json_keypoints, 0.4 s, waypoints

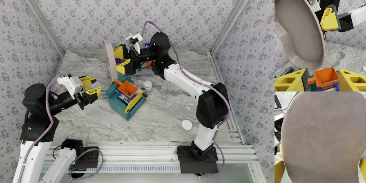R 293 85 401, -32 95 7, 91 33 -26, 93. L 194 157 379, 58 -81 -7, -81 -58 -9, 36. Camera -112 -3 855, 50 1 -86, 0 -100 -1
{"right": {"points": [331.6, -28.1, 392.3, 242.2, 67.0, 415.6, 344.7, 103.7, 386.3]}, "left": {"points": [124.3, 254.2, 387.7, 171.6, 140.9, 376.8, 217.0, 173.3, 381.9]}}

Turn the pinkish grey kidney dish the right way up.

{"right": {"points": [332.6, -27.7, 393.0, 248.0, 69.9, 415.7, 344.9, 102.8, 389.1]}, "left": {"points": [166.0, 197.9, 376.7, 211.0, 83.4, 369.0, 257.2, 115.1, 373.4]}}
